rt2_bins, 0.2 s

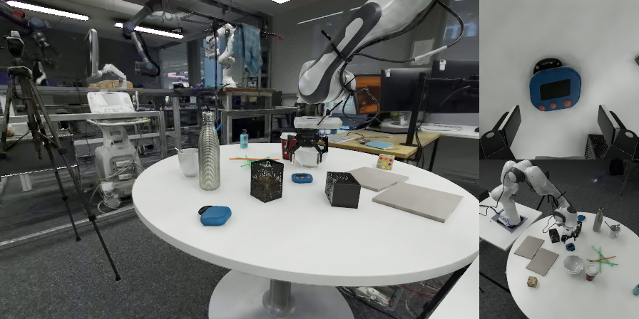R 630 0 67, 1 0 -100, -62 -79 0, 87. Camera 71 625 300, 82 -51 -26, -53 -85 1

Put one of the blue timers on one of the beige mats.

0 128 128 129 128 128 128 0
